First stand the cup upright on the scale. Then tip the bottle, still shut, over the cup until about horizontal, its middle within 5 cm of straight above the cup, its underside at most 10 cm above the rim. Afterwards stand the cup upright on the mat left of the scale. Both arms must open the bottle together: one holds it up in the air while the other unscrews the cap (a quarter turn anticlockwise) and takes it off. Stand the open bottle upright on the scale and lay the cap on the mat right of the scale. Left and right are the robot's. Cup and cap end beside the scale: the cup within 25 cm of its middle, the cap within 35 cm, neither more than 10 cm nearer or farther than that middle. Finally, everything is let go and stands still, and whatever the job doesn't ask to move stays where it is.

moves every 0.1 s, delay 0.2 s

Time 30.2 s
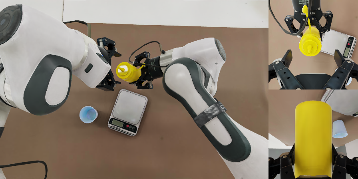C582 R499673289428570495506500400064e585599182 L494643287541591503498505400088e422595172

L501531504499500505500
L499526503500500504500
L499524501500500504500
L497520500499500504500
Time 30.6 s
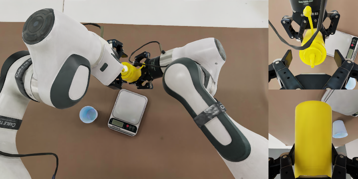C582 R499673289428570495506500400064e585599182 L497650288539592503497504400088e425597175

L496517499499500504500
L495514499499500504500
L495514499499500504500
L495514499499500504500
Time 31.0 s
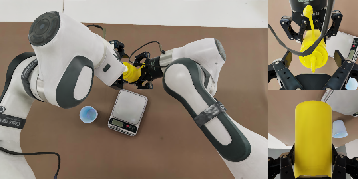C582 R499673289428570495506500400064e585599182 L497652288539592503498504400088e425598175

L495514499499500504500
L496512499
L498508499
L499504499
hold
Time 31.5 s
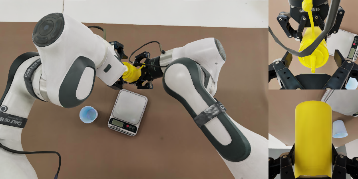C582 R499673289428570495506500400064e585599182 L496655288536593502497503400088e426598176

hold
hold
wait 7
L499498499500500499460
L499499499500500500460
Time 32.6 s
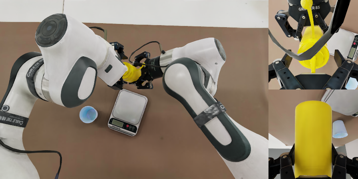C582 R499673289428570495506500400064e585599182 L496656288536593502497503400088e426598176

L499499499500500500460
L499500500500500500460
L499501499500500500460
L499501499500500500460
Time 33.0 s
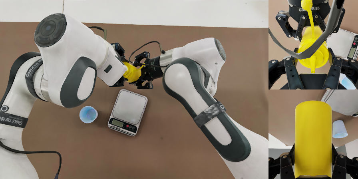C582 R499673289428570495506500400064e585599182 L496655288536593502497503400063e426598176

L499501499500500500460
hold
hold
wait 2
L500501500496490500490
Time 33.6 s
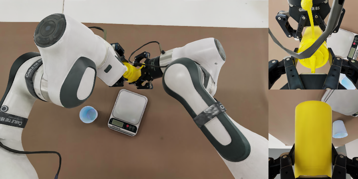C582 R499673288428570495507500400064e585599182 L496655288536593502498503400063e426598175

L500501500492480499490
L501501500485463499490
L501501500480450498490
L501501500477441498490
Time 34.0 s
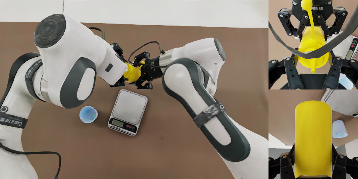C582 R499673288428569495507500400064e585599182 L496655288536593502514497401063e426598175

R502500502 L502501500475437497490
R503500502 L503501500474436496490
R503500502 L504501500474435496490
R504501502 L505501500473435495490
